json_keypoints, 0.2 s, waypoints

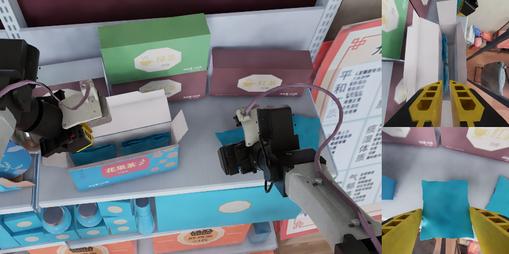R 405 -213 57, 58 12 -81, 20 -98 -1, 82. L 410 109 182, 14 -52 -84, -99 -15 -7, 11. Camera 15 -4 856, 50 -11 -86, -14 -99 4
{"right": {"points": [335.5, -227.4, 153.7, 394.4, -163.0, 56.9, 414.7, -262.7, 56.4]}, "left": {"points": [393.0, 171.6, 283.1, 394.6, 106.7, 181.0, 425.0, 111.2, 183.2]}}

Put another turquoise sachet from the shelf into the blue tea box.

{"right": {"points": [312.4, -237.9, 194.5, 377.8, -165.6, 109.0, 407.1, -259.0, 108.6]}, "left": {"points": [391.9, 180.1, 288.2, 391.5, 106.5, 192.2, 421.0, 113.6, 191.4]}}
